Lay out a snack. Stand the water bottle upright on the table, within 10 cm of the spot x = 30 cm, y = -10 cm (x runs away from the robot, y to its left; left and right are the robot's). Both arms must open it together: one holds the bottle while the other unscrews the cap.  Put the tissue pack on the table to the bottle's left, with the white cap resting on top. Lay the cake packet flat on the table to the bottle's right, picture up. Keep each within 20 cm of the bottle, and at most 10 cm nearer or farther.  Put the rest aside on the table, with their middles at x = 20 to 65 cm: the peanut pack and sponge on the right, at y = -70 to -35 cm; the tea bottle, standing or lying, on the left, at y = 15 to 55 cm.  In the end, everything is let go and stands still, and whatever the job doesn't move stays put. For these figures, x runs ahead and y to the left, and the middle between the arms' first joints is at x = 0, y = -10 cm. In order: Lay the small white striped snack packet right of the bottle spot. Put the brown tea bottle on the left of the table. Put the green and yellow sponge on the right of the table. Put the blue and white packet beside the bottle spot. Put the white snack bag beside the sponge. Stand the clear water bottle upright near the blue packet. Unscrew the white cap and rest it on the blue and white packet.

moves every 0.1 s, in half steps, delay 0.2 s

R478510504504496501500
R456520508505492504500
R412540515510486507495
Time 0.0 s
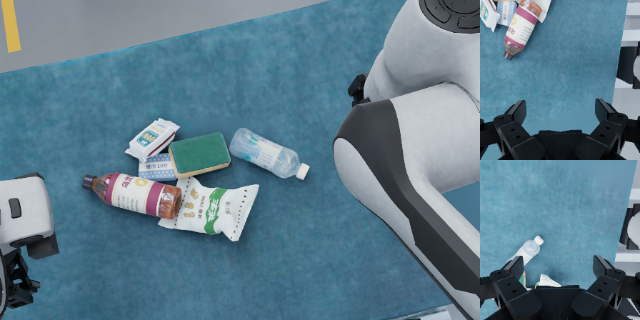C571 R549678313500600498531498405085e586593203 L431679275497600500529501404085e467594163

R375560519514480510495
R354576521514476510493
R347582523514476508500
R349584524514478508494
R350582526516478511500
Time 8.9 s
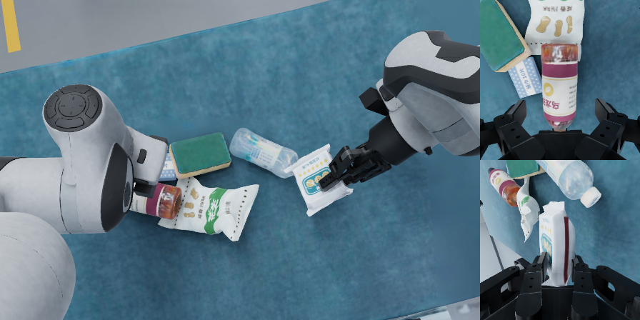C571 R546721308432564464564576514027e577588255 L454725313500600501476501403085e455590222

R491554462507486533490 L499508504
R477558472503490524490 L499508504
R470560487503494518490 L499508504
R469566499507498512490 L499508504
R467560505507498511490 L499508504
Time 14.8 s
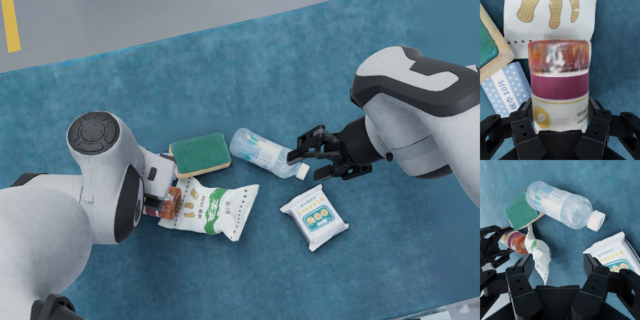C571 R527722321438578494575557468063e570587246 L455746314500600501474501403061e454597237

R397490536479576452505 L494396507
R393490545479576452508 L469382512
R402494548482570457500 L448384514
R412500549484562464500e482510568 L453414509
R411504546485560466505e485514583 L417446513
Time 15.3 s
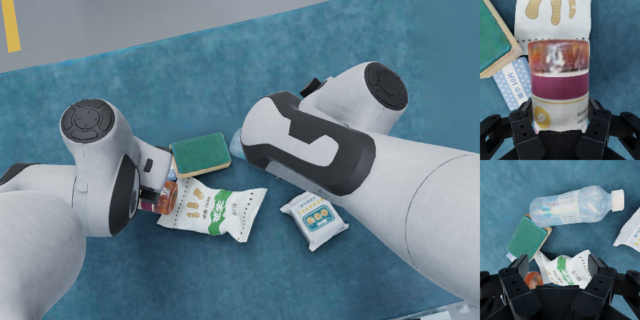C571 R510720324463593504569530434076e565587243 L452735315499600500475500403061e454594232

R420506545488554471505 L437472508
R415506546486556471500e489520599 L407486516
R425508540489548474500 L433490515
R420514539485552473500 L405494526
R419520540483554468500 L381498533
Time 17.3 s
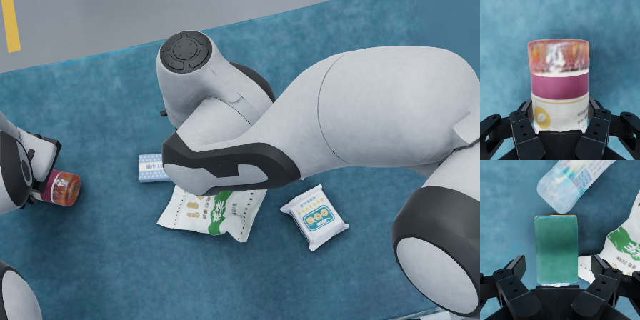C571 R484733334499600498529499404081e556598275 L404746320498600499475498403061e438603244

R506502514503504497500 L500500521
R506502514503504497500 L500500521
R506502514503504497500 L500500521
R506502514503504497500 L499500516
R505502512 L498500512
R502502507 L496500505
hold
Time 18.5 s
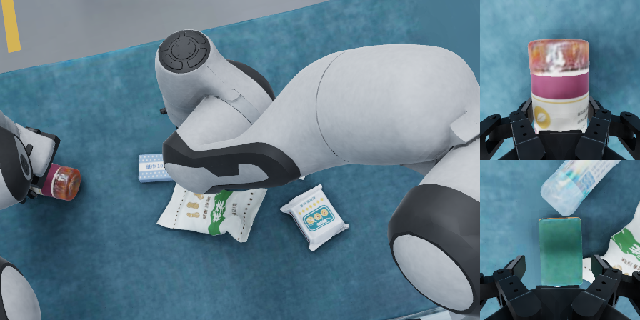C571 R485733335500600500527500404081e556599276 L404746323500600501475501403061e437604245

hold
hold
R502508499500498500500 L501500498498500499524
R502518499499496502500 L501500498498500499524
R501534498499494504500 L501498498498500499524
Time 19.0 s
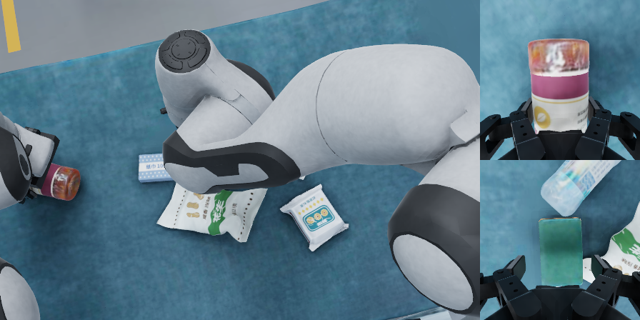C571 R485733336500600500527500404081e556599276 L404746323500600501475501403061e437604245

R499548498498494506500 L503500497498500499517
R496558499498494508500 L505488491498500499508
R494562500500494508500 L505474489
R494562500500496506500 L508444488
R491560502503496505500 L508416486
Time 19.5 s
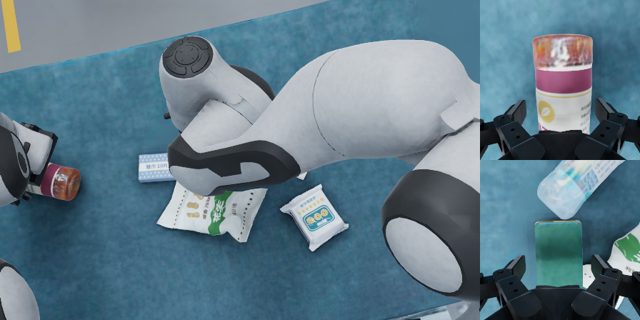C571 R486740335500600498528498404081e555602280 L403745325500600502475502403085e438603244

R489552501 L509398484
R487544502 L510390482
R487530502 L509402478
R489520503503502505500 L509418476
R490510505503502505460 L509444476
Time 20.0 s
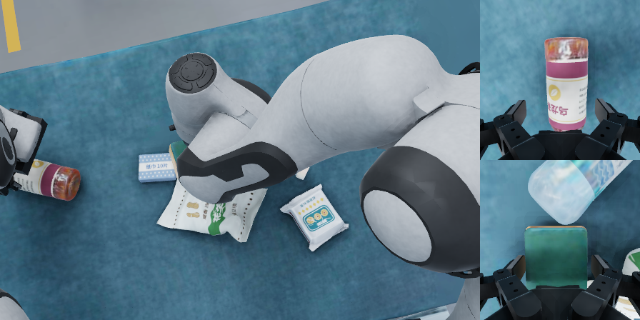C571 R486749334500600498531498405081e553606285 L403729326500600503475503403085e440599237

R490504505503502505460 L507464475494500500500
R490500505503500505460 L507484477494500500500
R491500503503500505460 L507496477494500500500
R493500504503500505460 L506500479494500500500
R493500502503500505460 L506502479494500500500
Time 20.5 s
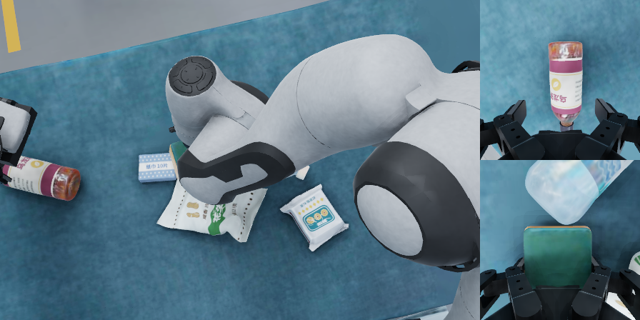C571 R486751334500600498530498405062e552607286 L404720325500600503475503403085e442595232

R493500502503500505460 L506502479494500500500
R493500502 L506502479
R494480505 L506502481
R498462506 L503500482
R505428506 L528498490498496501500
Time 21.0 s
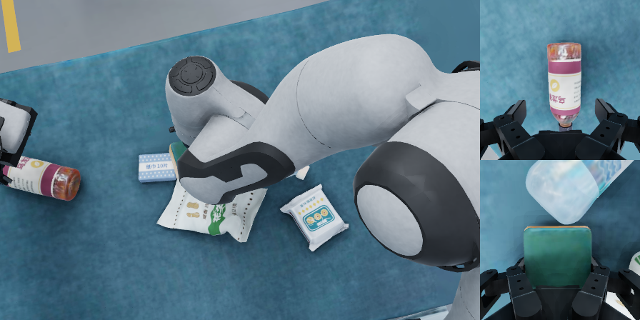C571 R486751335500600498530498405061e553606285 L404721325501600502475502403085e442595232

R511394503501498504490 L554498495498492501500
R527374502 L602496501498484501500
R544368501498494499490 L643496503497478503500
R575392506499492498490 L670496505499474504500
R599420511499490498490 L679494503499472504500
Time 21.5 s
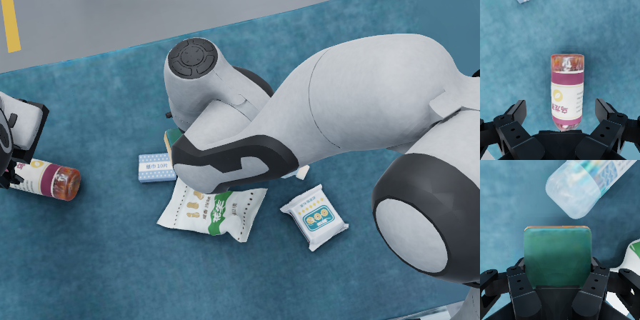C571 R485737339497600500530501405061e556602280 L414721326502600501480501402085e445595232

R632458521499488498490 L672494504499470504495
R652486531497488497490 L662496503500470506495
R662502536497486497490 L646504502500470506495
R665508541498486499490 L633512502500472506500
R660508544498486499490 L596532500501478504500
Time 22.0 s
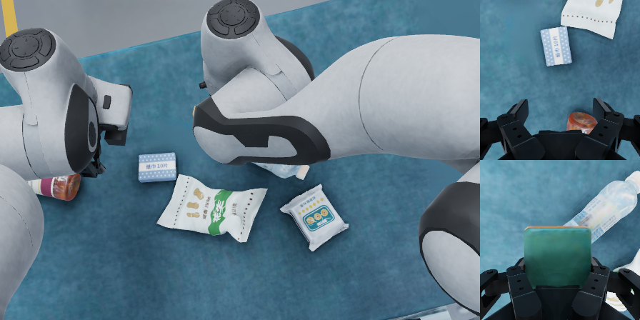C571 R505728348499600500535501406061e564596273 L448720330502600500496500400079e452594231

R656506545499488502490 L563554500501484504500
R651506547501488502490 L525570501501488504500
R646506548501486502490 L504578501503492505500
R629516545501486502490 L495568503503494505500
R611526542501488502490 L495554503503496505500
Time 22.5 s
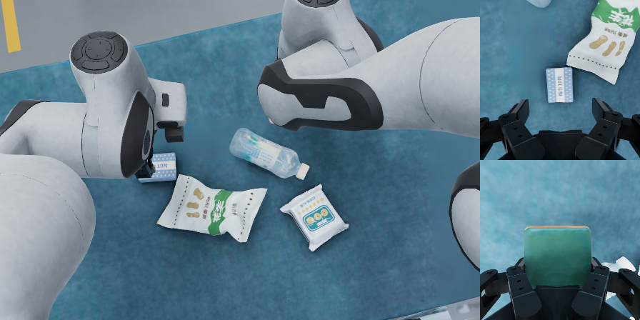C571 R536731359502600499541498409061e571596275 L463726330502600499505499400078e456595234

R572544532503490505490 L495534503
R543560525503490505490 L494520505
R516572515501492504490 L494512505
R501580511501494504490e500538554 L494510505
R495572509501496502490e496536549 L494510505
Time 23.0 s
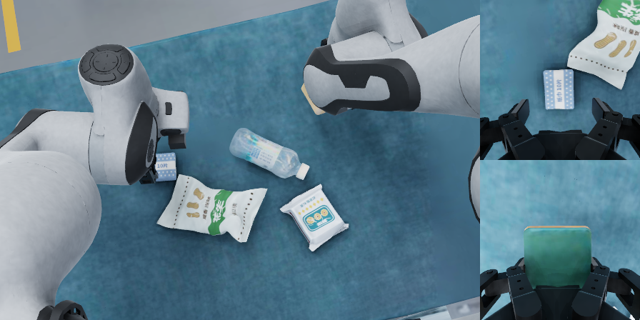C571 R552738364502600499544499410061e576599280 L463731329501600499505499400078e455597238

R493564508 L494510505
R493546508 L498510501
R495530509 L500510500
R497516510 L502508499
R497506510 L502504499
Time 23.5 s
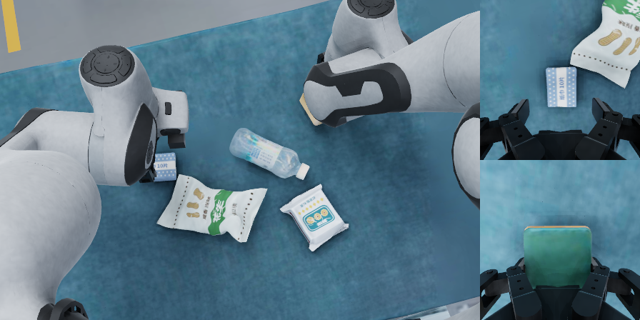C571 R552749364501600498546498411061e576604287 L462732330500600500506500400078e455597238

R497500510
R498498508
R498500506
R496500505
R497500503
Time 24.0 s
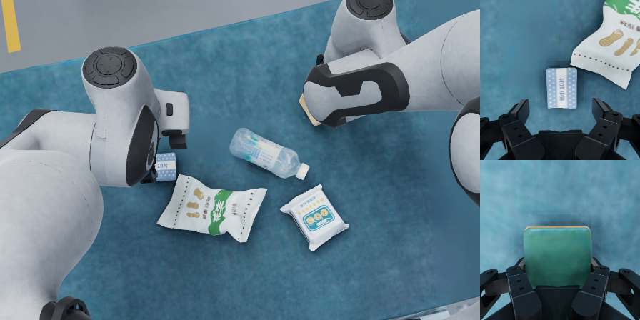C571 R552750365501600499546498411061e576605288 L462732330499600500506500400078e456597239

R497500503
R497500503
R499500504
R499500504
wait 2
R498500501501500502524 L500508500
R498500501501500502524 L499518502
R498502499502500501524 L501534504
R498502499502500501518 L500550506
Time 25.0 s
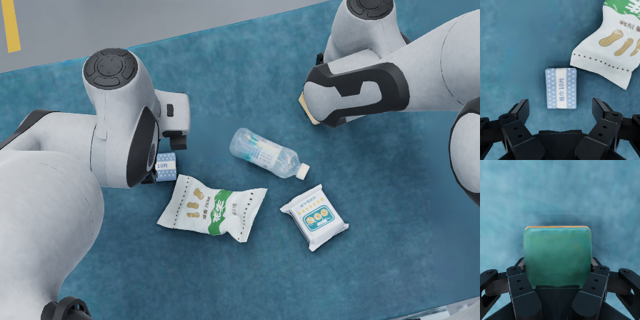C571 R552749365501600500546499411067e576605288 L462733330499600500506501400078e456598239

R499482498500500500509 L501560504
R501462498 L501564504
R501424496 L501564504
R500388494 L500562506
R500374487 L502554507
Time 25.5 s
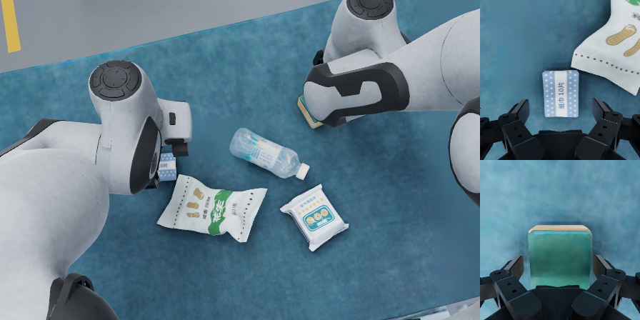C571 R552748366501600501546501411085e576603286 L462742330499600500506500400078e455601244

R503374484 L502546509
R504402478 L502532509
R506430475495496503500 L501522511
R504462472493496502500 L500512513500498500460
R504482472493496504500 L500506513500498500460
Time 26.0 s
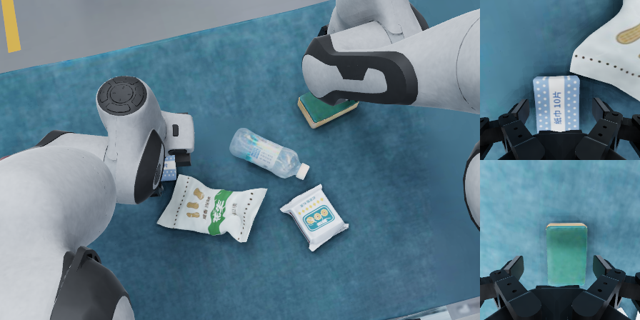C571 R551730369502600503545502411085e575597278 L462750328499600500506500400078e455604249

R485488454482506503500 L500502515500500500460
R466486440474516503500 L500500515500500500460
R430478412456534499490 L500500513500500500460
R401468397444548498490 L499502510500500500460
R379462389436558498486 L500502508498500499460
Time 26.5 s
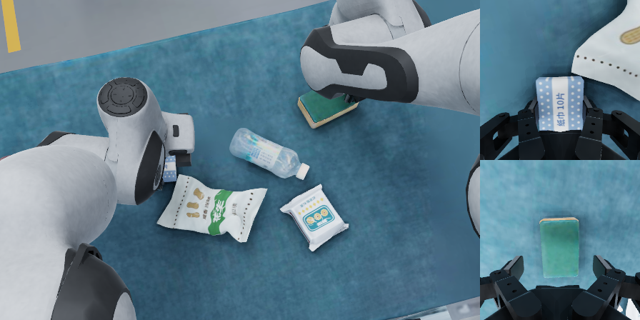C571 R549729363501600493539493408082e574596276 L462750329499600501507501400048e455605249

R367462387434562497494 L500502508498500499460
R366468389432564498489 L500482508
R370474390429564500494 L500462508498498499490
R375480394431562500487 L499430498498494499490
R380484397433558501492 L498402485498492499490
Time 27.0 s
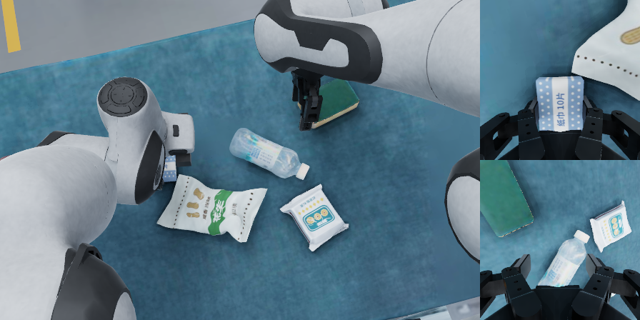C571 R527723342495590457501457410064e570598278 L462750329499600501507501400048e456604248

R400500408447544503493 L497406439498488499490
R417514415460532503500 L497422391498484499490
R442522428474518505500 L496450338497482497490
R459526434482510505500 L495472307495480496490
R472518448490504505500 L496482296499478496490
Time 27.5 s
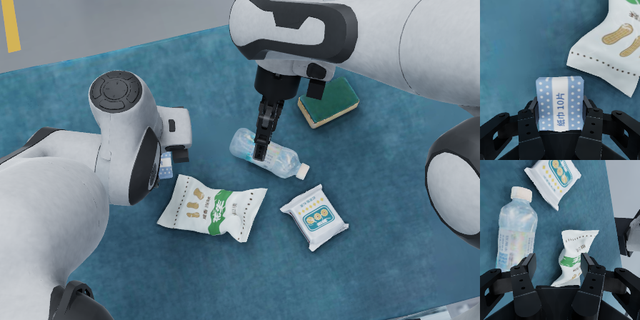C571 R511725327482575436477434428056e568602284 L461739322498600501513501401048e456597238

R479512460494504505500e492494491 L494486296501476496490
R481502473498504506500 L494492317503478497490
R483496480498504506500 L495498336502480499490
R488492486500502506500 L495516384502486499490
R491492487500502506500 L498534422502490499490
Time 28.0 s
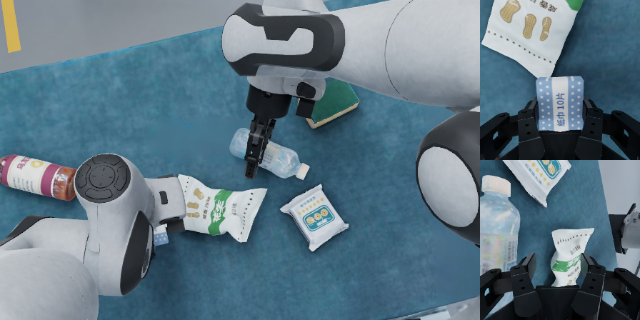C571 R508729322482572434477431431056e567604286 L460741289499600499524499403048e457590222

R491492489500502506500 L501542461502494499490
R491490487498502506500 L501548484
R491490487498502506500 L501544498
R491490487498502506500 L499538504
R491490487498502506500 L496526505
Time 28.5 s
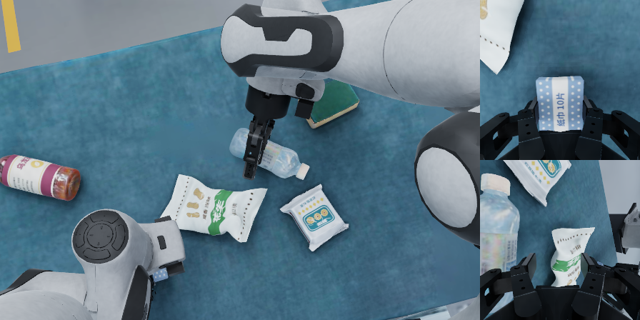C571 R508729322482573434476431431056e566604286 L460747278499600501528501404048e457589219

R489490486498502506500 L495514509
R493492488 L494506513
R497492489 L494502513
R498492491 L494502513
R500492494 L495502511
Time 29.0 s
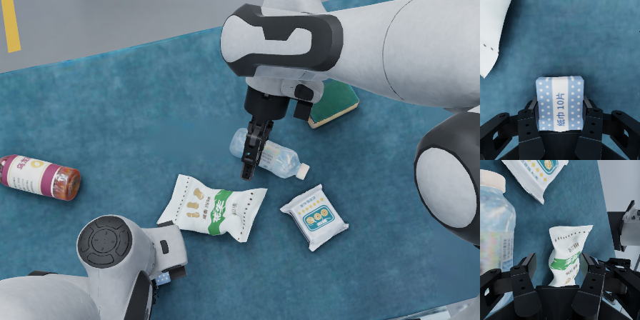C571 R507729321480572433476430432056e566604286 L460749278499600500528500404048e457590224

R500492494 L495502511
R500492494 L495502511
R500492494 L495502511
R500492494 L495502511
R500492494 L495504509
R502492494 L496504505
R503494497 L498504501
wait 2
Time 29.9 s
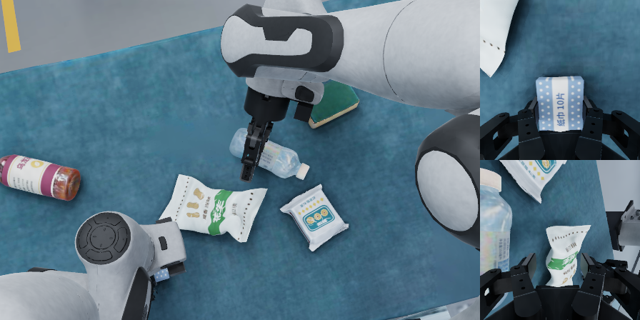C571 R507728320479571433477430432056e566603285 L460750279499600501528501404048e456591225

hold
hold
hold
R495508496 L500500500500500500527
R492514491 L500500500500500500527
R487526480 L502500501500500500527
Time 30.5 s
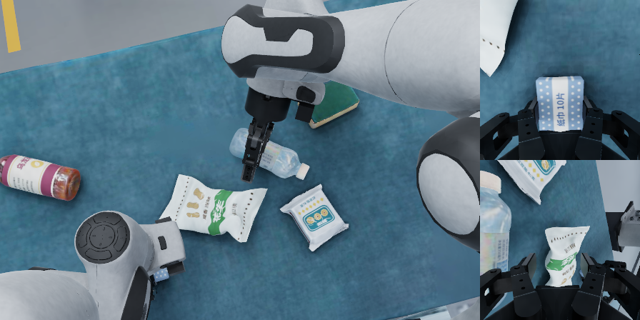C571 R507728320479572433477430432056e566603285 L459750279499600500528501404048e456591225

R481536471 L502498501500500500520
R480544463500502500500 L502480499500500500511
R477548460 L502460499
R477548460 L501422498
R477548460 L501388496
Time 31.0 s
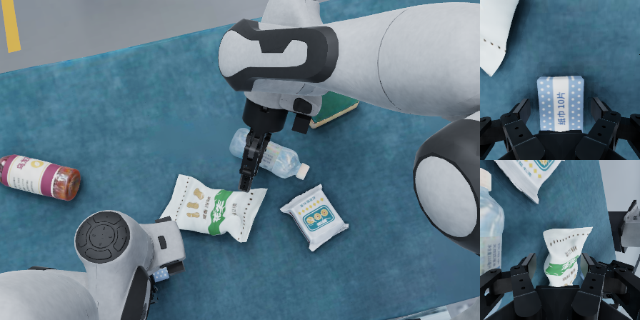C571 R506733315479572434477431432056e565603285 L460749279499600500528500404075e456590222

R477544466 L499374496
R478540470 L500374492
R481530480 L504400487
R484524485 L507428483
R486516492499500502460 L510458480
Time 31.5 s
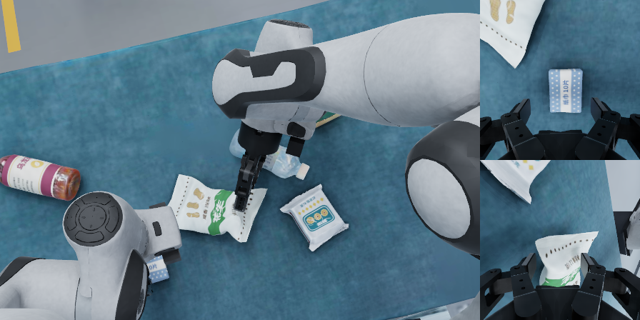C571 R504739308479572434476431432056e564604285 L458733282498600500530500404075e458586206

R485512495499500502460 L511480476
R485508500499500502460 L513492477
R485506500498500501460 L513496477
R485506500498500501466 L513496479
R487506500498500501473 L514494481
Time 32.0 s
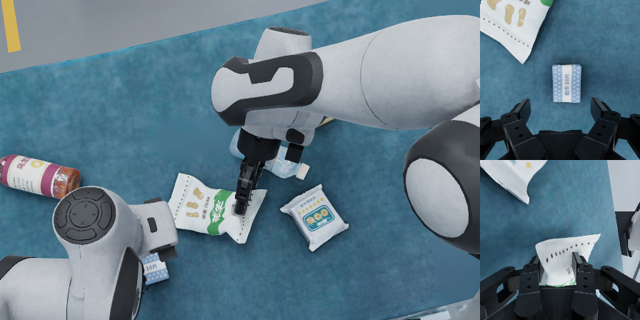C571 R504740307479572434476431432027e563604285 L458728281497600501530501404075e459586197

R487506500498502501475 L514494481
R489506501498502499475 L513494483
R489488501498502499475 L513494483
R489468501 L513494483
R489430501 L513494483
